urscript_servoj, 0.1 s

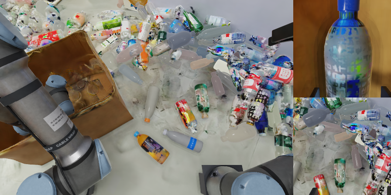R joints -71 -54 -113 -78 83 16, 372 -356 595, 43 0 -90, 2 -100 0, 88. L joints -56 -135 -136 -5 136 -2, 273 561 78, -47 55 -69, 35 -60 -72, 81. Camera 74 6 937, 38 0 -92, 0 -100 0
servoj([-1.2443, -0.9484, -1.9717, -1.3683, 1.4400, 0.2762]) # right
rq_move(0) # right
servoj([-0.9787, -2.3497, -2.3819, -0.0959, 2.3736, -0.0387]) # left
rq_move(19) # left

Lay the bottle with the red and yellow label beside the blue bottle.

servoj([-1.0987, -2.0731, -2.3705, -0.5116, 2.3015, -0.1898]) # left
rq_move(20) # left
